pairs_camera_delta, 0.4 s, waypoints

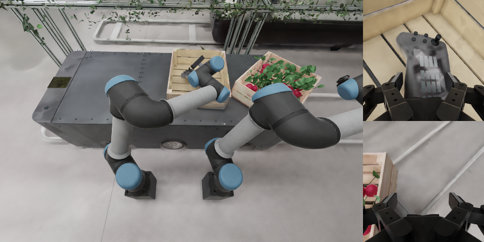R 882 -164 811, 37 10 92, 71 61 -35, 85. L 94 -303 1046, -31 -5 95, 67 -72 18, 68. Camera 832, 2 -51 -86

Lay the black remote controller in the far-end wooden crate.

R: position x=+0 y=+0 z=+0 rotation rx=-0.1 ry=+0.0 rz=+0.1 grip=+1 | L: position x=+1 y=+12 z=+19 rotation rx=-0.1 ry=-0.1 rz=+0.0 grip=-40
